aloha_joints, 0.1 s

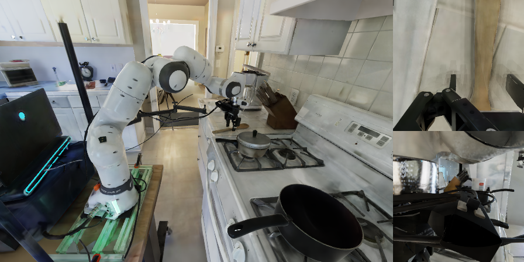R joints 29 34 10 -84 -6 117 19, 569 418 14, -2 -1 -100, -39 92 0, 60. Camera 322 -503 496, 2 88 -48, 100 -2 1
[0.502, 0.595, 0.168, -1.467, -0.109, 2.040, 0.340, 0.72]

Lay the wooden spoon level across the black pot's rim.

[0.505, 0.599, 0.164, -1.471, -0.113, 2.072, 0.358, 0.72]
